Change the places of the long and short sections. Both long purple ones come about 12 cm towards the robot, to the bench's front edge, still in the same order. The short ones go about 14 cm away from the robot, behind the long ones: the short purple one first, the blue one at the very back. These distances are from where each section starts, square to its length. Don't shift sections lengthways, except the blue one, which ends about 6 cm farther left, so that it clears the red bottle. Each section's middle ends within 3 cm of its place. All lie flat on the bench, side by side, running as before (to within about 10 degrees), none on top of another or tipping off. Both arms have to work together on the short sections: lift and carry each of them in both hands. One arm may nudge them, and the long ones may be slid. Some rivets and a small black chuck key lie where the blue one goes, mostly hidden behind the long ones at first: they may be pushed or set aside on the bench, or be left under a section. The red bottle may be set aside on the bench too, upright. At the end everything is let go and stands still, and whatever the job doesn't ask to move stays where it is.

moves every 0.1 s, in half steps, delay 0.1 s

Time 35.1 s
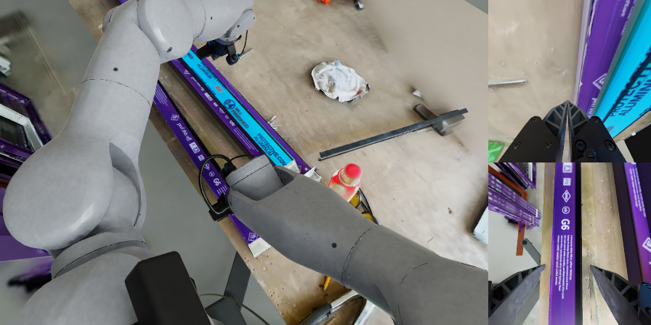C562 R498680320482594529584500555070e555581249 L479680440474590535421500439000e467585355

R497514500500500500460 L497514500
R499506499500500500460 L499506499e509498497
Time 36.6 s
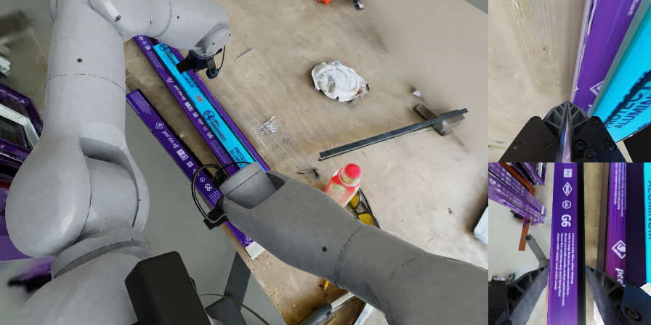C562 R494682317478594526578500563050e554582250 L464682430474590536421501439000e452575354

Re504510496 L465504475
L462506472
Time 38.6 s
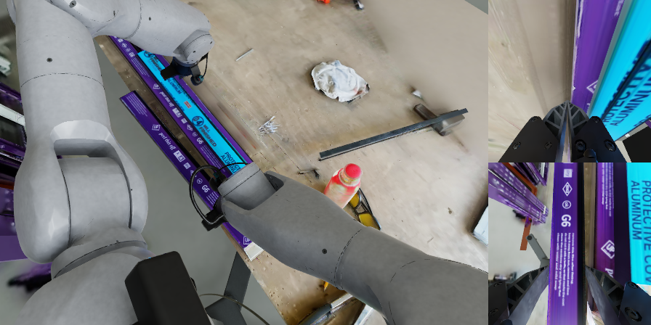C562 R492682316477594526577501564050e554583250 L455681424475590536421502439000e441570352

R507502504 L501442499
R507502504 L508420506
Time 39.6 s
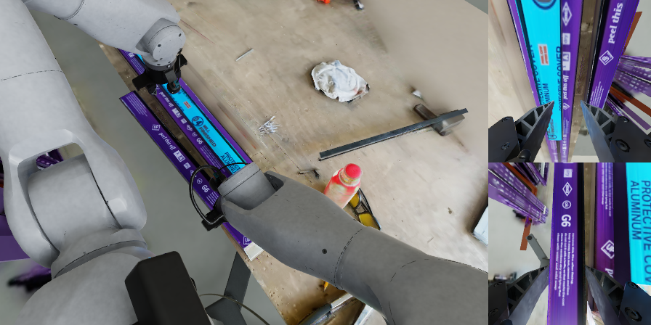C562 R492682316477594526577501564050e554583250 L446666395481595524422500437045e432546336

R507502504 L473516429493498493515
R507502504 L481538449496498496507
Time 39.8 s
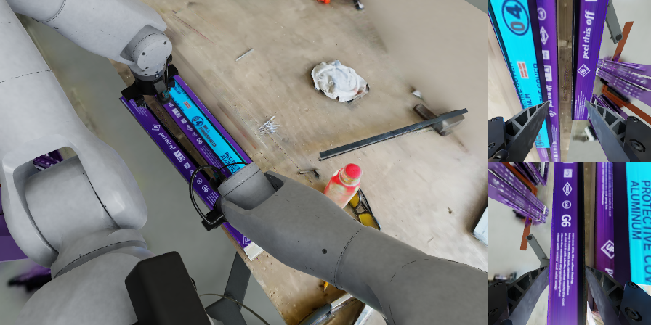C562 R492682316477594526577501564050e554583250 L443666386484597520422500437058e430543332

R507502504 L491540476
R507502504 L497534491
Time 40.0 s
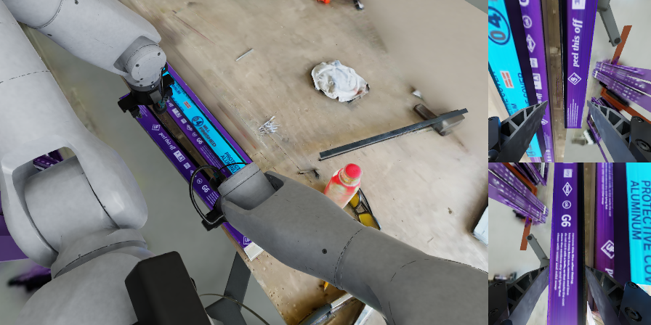C562 R492682316477594526577501564050e554583250 L441670381485597519423500436063e429543332

R507502504 L500518500
R507502504 L500506503
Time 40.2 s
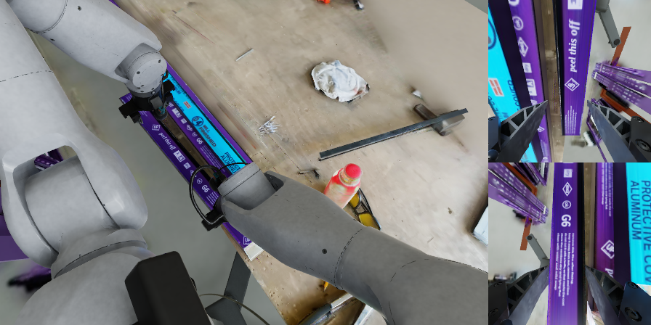C562 R492682316477594526577501564050e554583250 L441673380485597518423500436063e429544333

R507502504 L500500506
R507502504 L500498506
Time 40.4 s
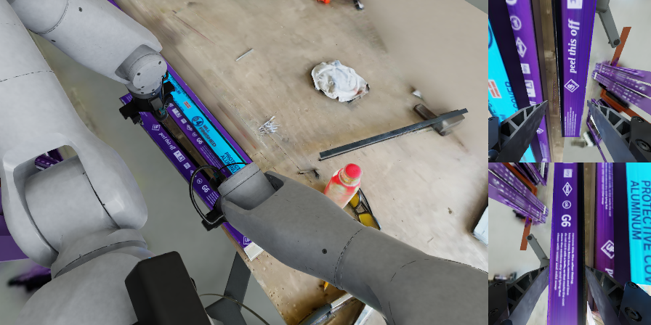C562 R492682316477594526577501564050e554583250 L441674380485597518423500436063e429545333

R507502504 L500498506
R507502504 L500498506
R507502504 L500498506
R507502504 L500498506
R508502503 L500498506
R507502504
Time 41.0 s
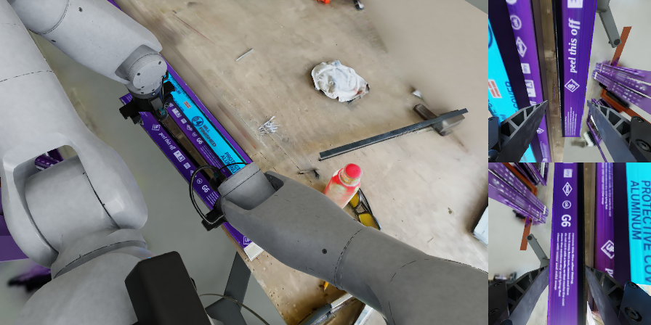C562 R492682316477594526577501564050e554583250 L441674380485597519423500436063e429545333

R507502504
R507502504
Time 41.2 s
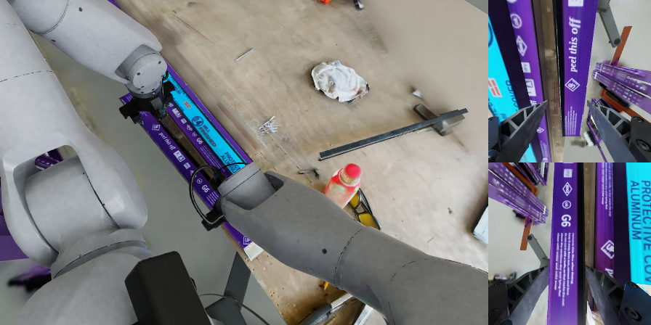C562 R492682316477594526577501564050e554583250 L441674381485597519423500436063e429545333

R507502504
R504502502 L496508496
R501502499501498499490 L490518493500498500500
L489534488
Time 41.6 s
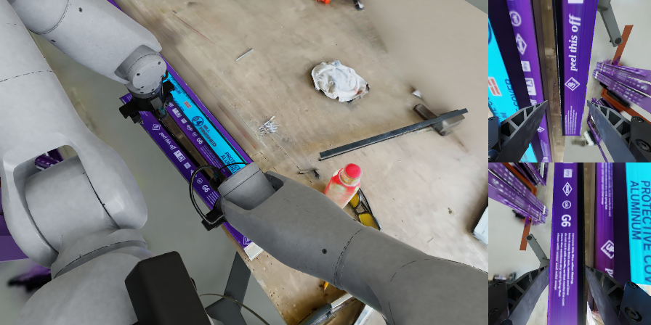C562 R492682316478594526577501564050e554583250 L440674381485597520423501436063e429545334

L493544490
L496536493
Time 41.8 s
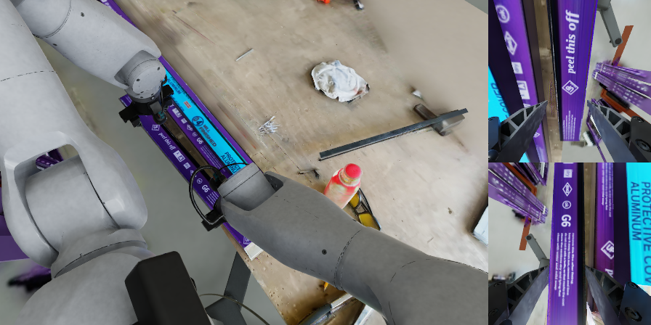C562 R492682316478594526577500564050e554583250 L439678380485597519423501436063e429547335

L497526494
L499514499500498500467
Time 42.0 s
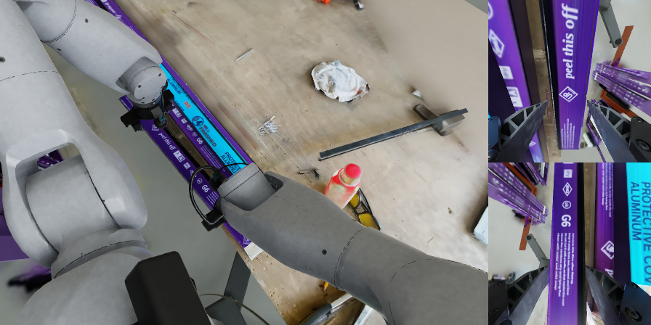C562 R492682316478594526577500564050e554583250 L439681380485597519423500436063e429550337

L499506499500498500467
L500502500500500500479
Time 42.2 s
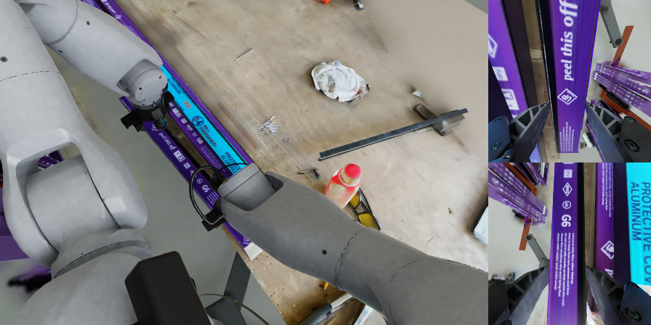C562 R492682316478594526577500564050e554583250 L439682379484597519424500435050e429550338

L500502500500500500481
L500502500500500500481
